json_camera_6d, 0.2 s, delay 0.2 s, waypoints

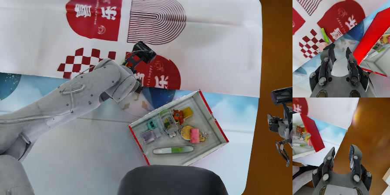R 401 56 1104, -11 -31 94, 98 -21 4, 46. L -39 -53 1180, 19 -3 98, 76 64 -13, 31. Camera 1287, 0 -19 -98
{"right": {"position": [0.401, 0.056, 1.104], "rotation": [-0.184, -0.926, -0.328, 0.977, -0.209, 0.041], "gripper": 0.046}, "left": {"position": [-0.039, -0.053, 1.180], "rotation": [0.621, -0.770, -0.144, 0.760, 0.637, -0.128], "gripper": 0.031}}

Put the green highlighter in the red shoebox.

{"right": {"position": [0.400, 0.057, 1.105], "rotation": [-0.186, -0.926, -0.328, 0.977, -0.210, 0.040], "gripper": 0.046}, "left": {"position": [-0.077, -0.132, 1.235], "rotation": [0.470, -0.871, -0.142, 0.869, 0.485, -0.098], "gripper": 0.030}}
